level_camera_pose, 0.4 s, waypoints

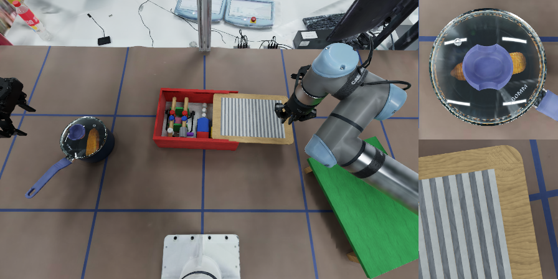R 290 636 321, 4 100 3, 98 -3 -20, 20. L -551 550 266, 0 100 0, 0 0 -100, 76. Camera 788, 1 93 36, 100 -1 0
R572659330504600503598497480020 L362638316500600500500500400076

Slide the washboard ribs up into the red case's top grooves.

R581657340478598501597522496021 L362638317500600499500499400077
